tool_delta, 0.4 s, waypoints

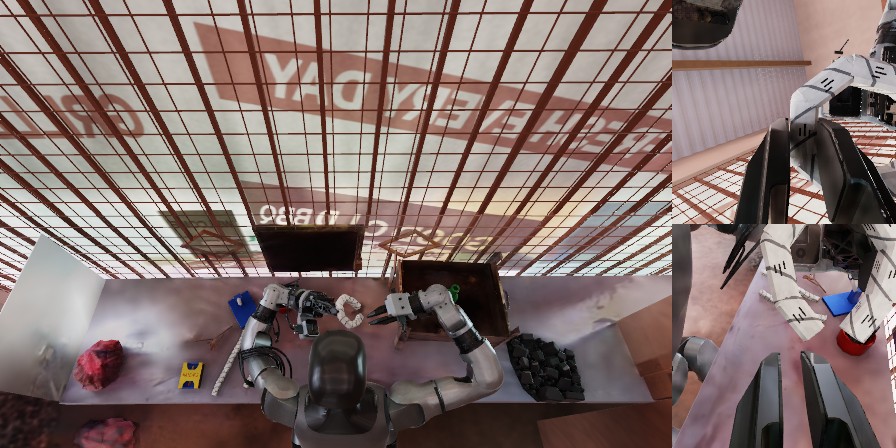R 77 883 283, -89 42 -16, -22 -9 97, 10. L -8 834 287, 73 -54 -42, 65 73 21, 14. Camera 1191, -1 84 54, 100 2 0

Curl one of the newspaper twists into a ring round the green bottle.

R508507495500531499572 L511507499513500508486
